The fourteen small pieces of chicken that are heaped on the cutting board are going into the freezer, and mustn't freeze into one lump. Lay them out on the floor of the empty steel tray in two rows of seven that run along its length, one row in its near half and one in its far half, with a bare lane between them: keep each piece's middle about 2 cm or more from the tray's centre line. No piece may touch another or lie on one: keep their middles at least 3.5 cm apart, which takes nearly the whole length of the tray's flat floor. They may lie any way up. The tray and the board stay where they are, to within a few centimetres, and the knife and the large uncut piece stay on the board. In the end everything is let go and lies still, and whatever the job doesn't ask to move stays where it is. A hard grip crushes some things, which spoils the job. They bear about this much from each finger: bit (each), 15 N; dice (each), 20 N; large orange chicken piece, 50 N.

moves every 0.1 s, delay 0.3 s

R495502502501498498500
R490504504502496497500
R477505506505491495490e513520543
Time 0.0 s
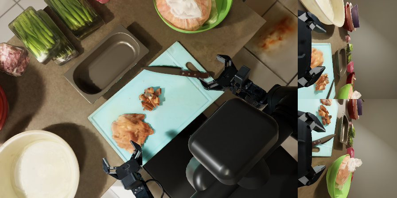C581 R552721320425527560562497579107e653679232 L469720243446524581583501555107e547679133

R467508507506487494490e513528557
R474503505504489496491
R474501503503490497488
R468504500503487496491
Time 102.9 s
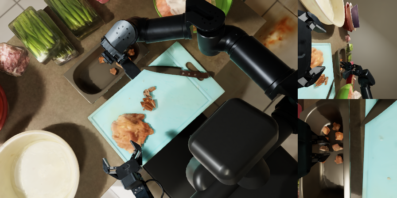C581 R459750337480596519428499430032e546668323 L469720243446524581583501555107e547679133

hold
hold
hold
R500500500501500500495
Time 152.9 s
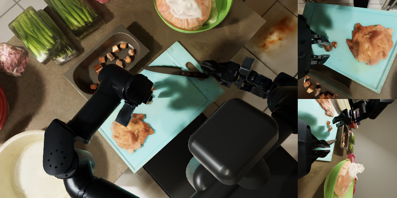C581 R552721319415528544547506588009e661675244 L497740292510599510414503551039e451662232

L505500499501504501500
L506500498500504500500e500489503
L507501497500505500500e501487504
L503500499501504501500
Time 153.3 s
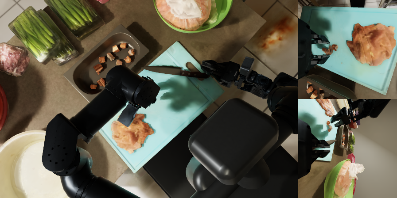C581 R552721319415528544547506588009e661675244 L499741291508599511418500557039e451658234

hold
hold
hold
hold
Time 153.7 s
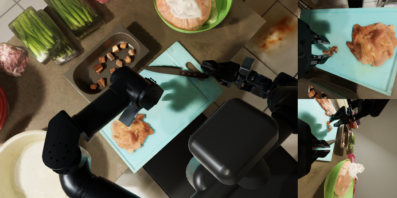C581 R552721319415528544547506588009e661675244 L501742290509599511420500561039e452656235

L498501497500500500506
L496503494500500500506
L492508489
L490512485
L492516487e494502490
L495518491e497503495
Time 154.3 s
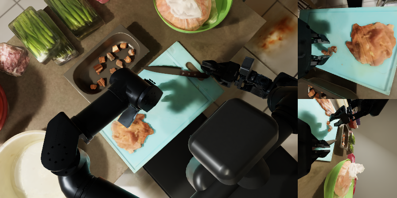C581 R552721319415528544547506588009e661675244 L499742289508599512421500561044e450656233

L498516497
L502513501
L504508503
L503504502
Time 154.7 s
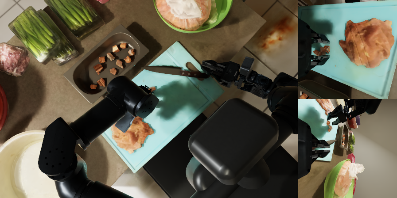C581 R552721319415528544547506588009e661675244 L497749285508599511421500561044e449657230

L501502501500500500495
L500501500500500500495
L500501500500500500490
L501501500500500500490
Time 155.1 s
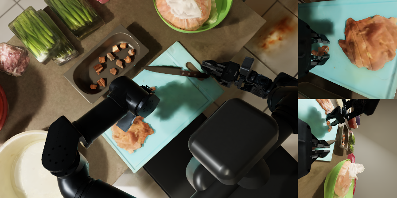C581 R552721319415528544547506588009e661675244 L498751286509599511421500561043e450659231

L501501500500500500490
L500501500500500500490
L500500500500500500490
L500500500500500500490
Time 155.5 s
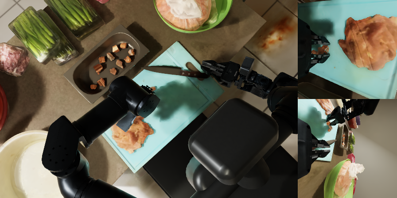C581 R552721319415528544547506588009e661675244 L498751286509599511421500561031e450659231

L500500500500500500490
L500500500500500500490
L500500500500500500495
L500500500500500500495
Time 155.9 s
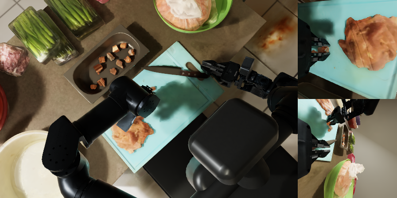C581 R552721319415528544547506588009e661675244 L498751286509599511421500561022e450659231

L499496500500500500495
L499492499500500500505
L498483500500498500500
L497477503500497501500
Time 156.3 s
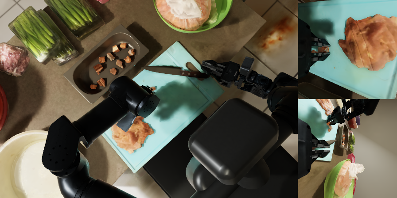C581 R552721319415528544547506588009e661675244 L498751286509599511421500561022e450658231

L496476510499492501500
L496478516498488501500
L495482522498484502500
L495485524498481502500
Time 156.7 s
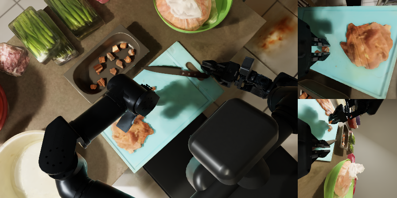C581 R552721319415528544547506588009e661675244 L498744286508599509417502556022e450655232

L495487524498480502500
L495488524497481503500
L495488523498482503500
L495489521499484503500
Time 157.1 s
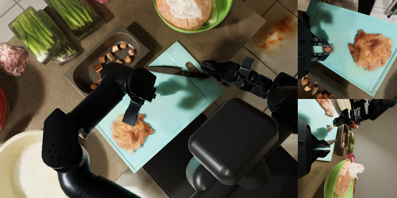C581 R552721319415528544547506588009e661675244 L497737294505600507405502533022e453651238

L495492515499488502500
L497494512499491502500
L497494510499491502500e504503505
L498494509499493501500e503505503
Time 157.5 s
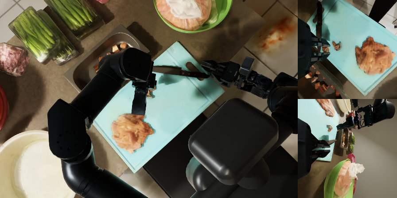C581 R552721319415528544547506588009e661675244 L496733302501600505401500511022e457648242

L501496508500494500500
L501497507500495501500
L500496506500495501500
L498496507499494501500
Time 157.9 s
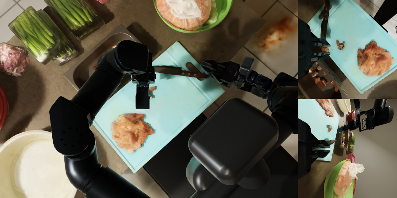C581 R552721319415528544547506588009e661675244 L495731305498600503400498500022e458648244

L498496506500495501500
L499498503e500505500
Le499506499
hold
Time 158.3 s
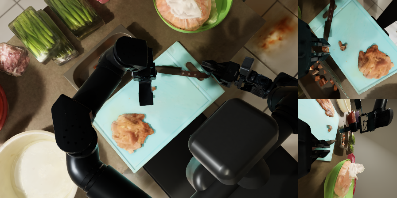C581 R552721319415528544547506588009e661675244 L495730308497600502400498492022e459648245

hold
hold
hold
hold
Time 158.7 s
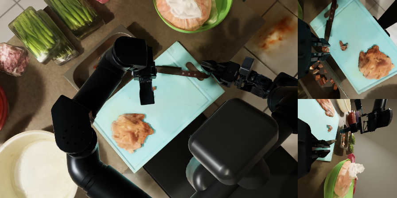C581 R552721319415528544547506588009e661675244 L495730308497600503400497492022e459649245

hold
L497499501499498500500
L494500501499496500500
L486501502499490501500
L480501502499485502500
L475501502499482503500
L474501502499481503500e492510490
L473502502499480503500e492512489
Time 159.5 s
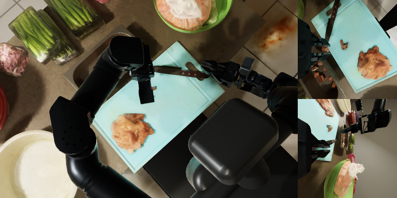C581 R552721319415528544547506588009e661675244 L489730309495600501403496476022e457650243

L476503502499480501500
L476502502499480502500
L475502502500480503500
L475502501500480503500
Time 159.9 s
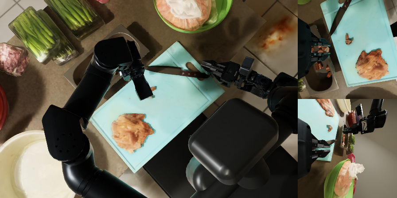C581 R552721319415528544547506588009e661675244 L480730309492600498412491454022e455651240

L475503501499481503500
L475503501500481503500
L475503501500480504500e497510494
L475502501500480504500e498510495
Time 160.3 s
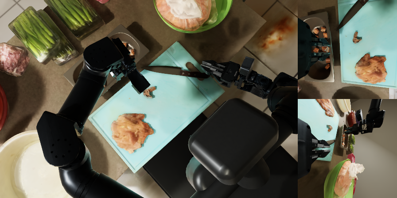C581 R552721319415528544547506588009e661675244 L470730311488599495429488431022e453653237

L477503502501481503500
L475502502501481504500
L474502502501480504500
L475502502501480504500
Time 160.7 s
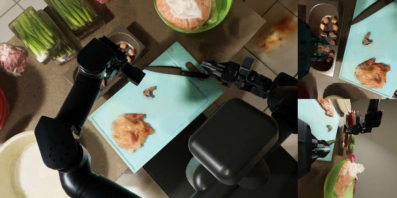C581 R552721319415528544547506588009e661675244 L459731311484598492451485414022e452655236

L475502502501481504500
L476502502501482504500
L476502503502481505500
L477504502502482505500
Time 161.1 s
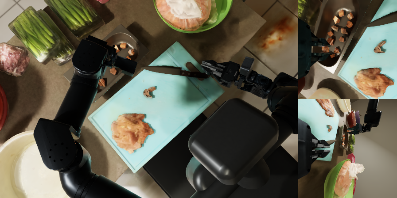C581 R552721319415528544547506588009e661675244 L449731312481597489478484404022e452656236

L478506501502483505500
L480515499501487503500
L484524497500491502500
L488529495500495501500
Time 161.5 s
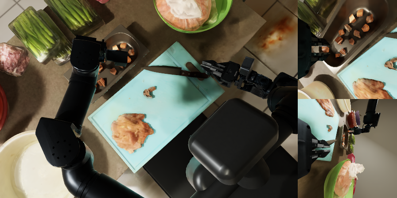C581 R552721319415528544547506588009e661675244 L439731313477596486504487401022e454658237

L493528495
L495524495
L497518497
L498514497
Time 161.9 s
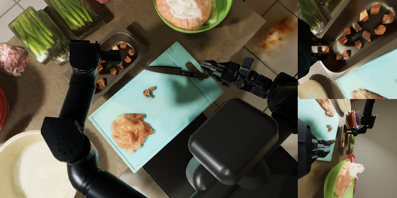C581 R552721319415528544547506588009e661675244 L433741312476596485513488401022e456662239

L499512498
L499511498
L499510498
L498510498
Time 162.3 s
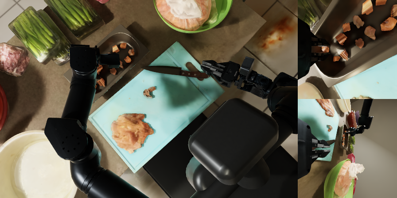C581 R552721319415528544547506588009e661675244 L432746311476596485513488402022e457665239

L499507499
L500506499
L500507499
L499506499499500500514
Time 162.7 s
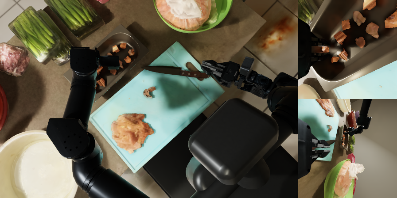C581 R552721319415528544547506588009e661675244 L431749311476596485513488402022e458666239

L499506498499500500511
L500504498500500500507
L501503499
L500502499
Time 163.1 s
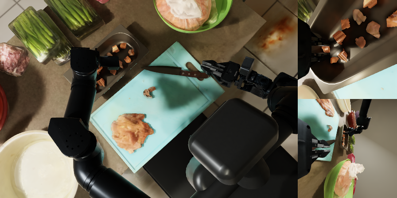C581 R552721319415528544547506588009e661675244 L431750311476596485513487402031e458667240

L500502499
L500502499
L500502499
L500502499
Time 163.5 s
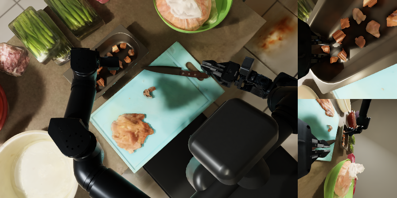C581 R552721319415528544547506588009e661675244 L431751311476596485512488401031e458667240

hold
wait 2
L500498501
hold
hold
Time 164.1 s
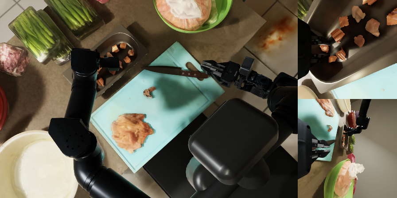C581 R552721319415528544547506588009e661675244 L431751310476596485512488402031e458667239

L501495501
L502492502
L505481504500500500507
L507472505500500500507
L513464507501500500507
L517462506501499499500
L527472502502498498500
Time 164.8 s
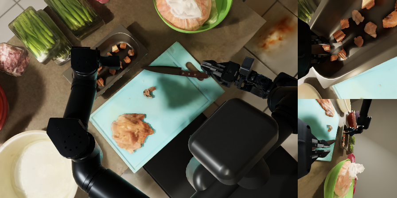C581 R552721319415528544547506588009e661675244 L433745311476596484513487402037e457664239

L532482498503497497500
L528491496502499497500
L529495495503499497500
L533498493503497497500
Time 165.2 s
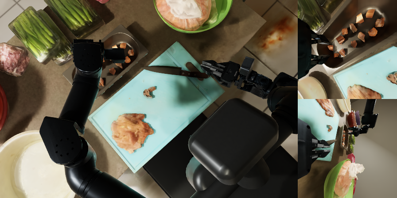C581 R552721319415528544547506588009e661675244 L442734311479597486516489402040e454660237

L538500492503497496500
L539501491503497496500
L539501491503497496500
L539501491502498496500
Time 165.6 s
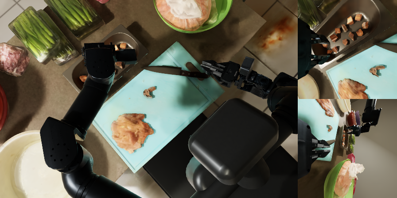C581 R552721319415528544547506588009e661675244 L454733309483598489520493402040e452660234

L538503491502497496500
L538505492503497496500e503503503
L539506492503498496500e504504504
L537507491502498497495
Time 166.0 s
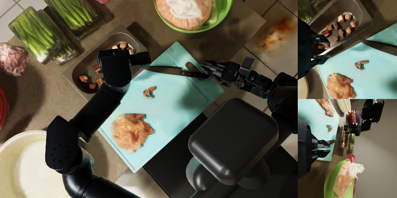C581 R552721319415528544547506588009e661675244 L468733305488599492525495403040e452663233

L538510492502497496495
L537511492502498496500
L524507495502499497500
L520506496501499497500
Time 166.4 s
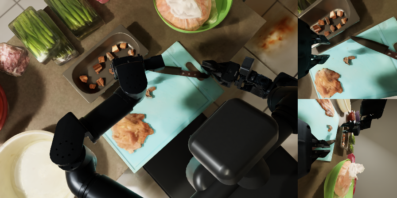C581 R552721319415528544547506588009e661675244 L482736302493600496530498405036e454666234

L519506497501498498500
L521506496501499498500
L518505496
L514505497501500498500
